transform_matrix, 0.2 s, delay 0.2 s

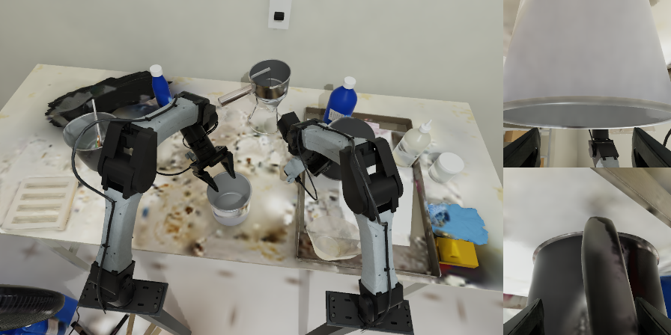R 433 -209 83, 32 -50 -80, 83 56 -2, 59. L 304 86 138, -46 -51 -72, 73 -68 1, 62. Camera -146 -8 888, 56 2 -83, 6 -100 2
right matrix: -0.457 0.830 0.320 0.433 0.663 0.558 -0.500 -0.209 -0.594 -0.016 -0.805 0.083; gripper: 0.059
left matrix: 0.495 0.734 -0.465 0.304 0.528 -0.679 -0.511 0.086 -0.690 0.007 -0.723 0.138; gripper: 0.062

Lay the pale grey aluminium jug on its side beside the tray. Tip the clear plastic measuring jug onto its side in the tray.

right matrix: -0.461 0.838 0.292 0.413 0.665 0.544 -0.512 -0.197 -0.588 -0.042 -0.808 0.113; gripper: 0.062
left matrix: 0.576 0.658 -0.485 0.262 0.470 -0.752 -0.462 0.131 -0.669 0.038 -0.743 0.140
